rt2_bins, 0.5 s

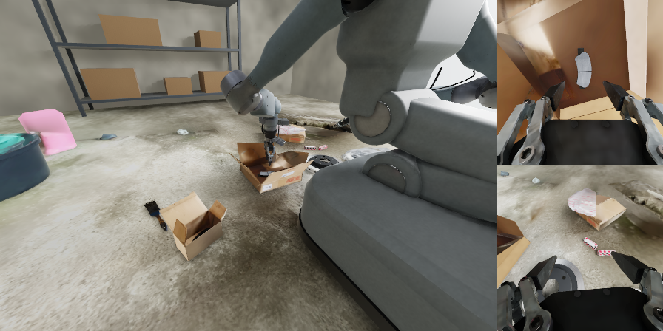R 410 -350 220, 76 18 -62, 26 -97 3, 101. L 400 129 93, 0 0 -100, -94 35 0, 71. Camera -368 635 569, 78 -39 -48, -45 -89 0

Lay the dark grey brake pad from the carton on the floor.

0 128 128 128 128 128 128 0 128 128 94 128 128 132 75
